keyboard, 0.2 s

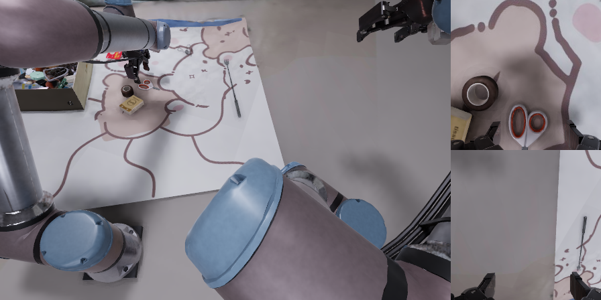R 362 320 500, -4 88 47, -100 -2 -5, 88. L -319 693 763, -1 100 0, 28 1 96, 78. Camera 741, 3 86 51, 100 -4 0

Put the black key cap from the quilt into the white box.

L> a23 r15 w39 q9 j2
